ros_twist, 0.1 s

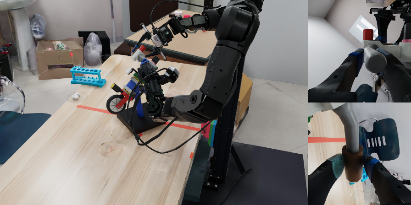R 373 -55 250, 67 57 -48, 63 -9 77, 25. L 297 46 275, 48 -77 43, -28 -59 -75, 15. Camera -55 1004 776, 27 -79 -55, -95 -32 0

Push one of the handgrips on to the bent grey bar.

right_twist: {linear: {x: 0.010, y: -0.021, z: -0.012}, angular: {x: 0.00, y: 0.00, z: 0.00}}
right_gripper: {position: 0.000}
left_twist: {linear: {x: 0.015, y: -0.015, z: 0.003}, angular: {x: 0.01, y: 0.05, z: -0.03}}
left_gripper: {position: 0.000}
